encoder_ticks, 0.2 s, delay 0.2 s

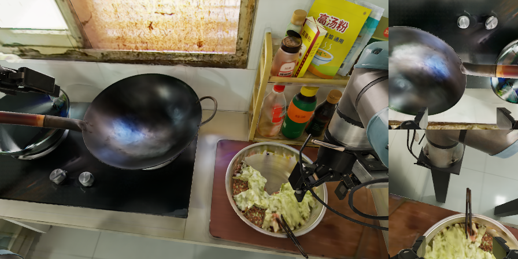R joints 82 -107 115 -81 -91 -21, 292 -218 245, -30 3 -95, -21 97 10, 87. L joints 73 -127 112 -104 -82 -17, 373 371 438, 50 0 -87, -3 100 -1, 88. Camera 86 -6 762, 56 12 -82, 14 -99 -6
2975,826,3361,1131,1014,1810,87,2879,606,3321,868,1119,1860,88

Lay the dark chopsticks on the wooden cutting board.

3138,909,3388,1195,923,1903,87,2879,606,3321,868,1119,1860,88
